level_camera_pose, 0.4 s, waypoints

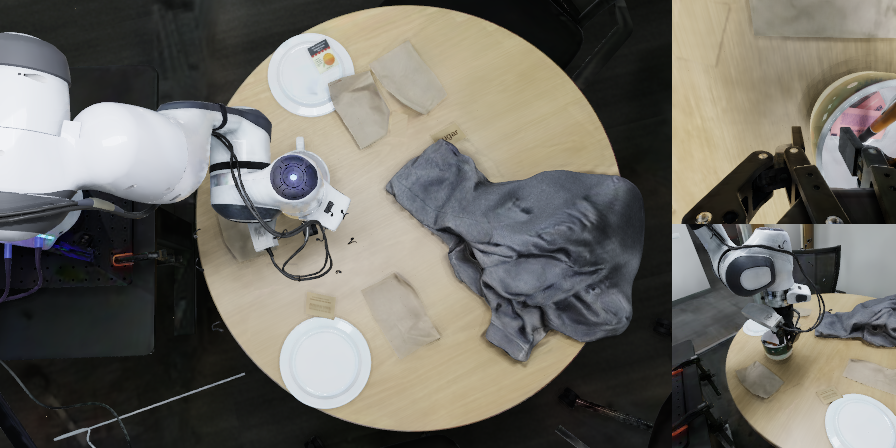R -65 1293 186, -1 100 1, -28 -1 96, 35. Camera 1381, 0 99 12, 100 0 0
R484823297499600501472499596035

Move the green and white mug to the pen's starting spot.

R486826296499600500471500596036
